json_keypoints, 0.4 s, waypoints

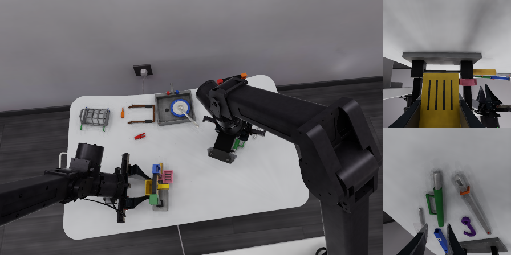R 372 -174 57, 2 -31 -95, 50 83 -25, 24. L 241 92 65, -9 -76 -64, 99 -11 0, 40. Camera 135 -7 743, 37 -5 -93, -13 -99 0
{"right": {"points": [369.6, -136.9, 171.0, 361.3, -191.9, 62.4, 383.3, -155.1, 51.1]}, "left": {"points": [251.6, 183.6, 142.4, 271.1, 89.0, 65.2, 211.6, 95.6, 65.4]}}

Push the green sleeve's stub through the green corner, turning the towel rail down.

{"right": {"points": [370.4, -149.6, 131.4, 361.1, -204.9, 23.0, 383.2, -167.8, 11.4]}, "left": {"points": [251.6, 183.6, 142.4, 251.2, 91.1, 65.3, 231.4, 93.3, 65.3]}}
